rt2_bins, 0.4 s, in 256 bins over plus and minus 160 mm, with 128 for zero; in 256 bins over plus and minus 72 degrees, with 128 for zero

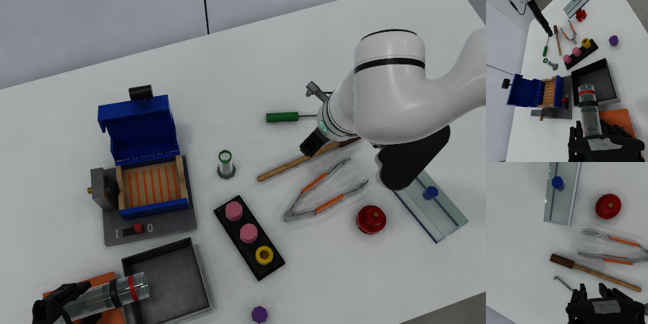R 432 -156 63, 31 -8 -95, -43 88 -21, 24. L 288 234 79, 52 -43 -74, -82 0 -58, 34. Camera 170 53 679, 38 -12 -92, -30 -95 0

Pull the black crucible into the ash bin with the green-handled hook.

0 166 141 124 100 134 194 158 128 128 128 128 128 128 174
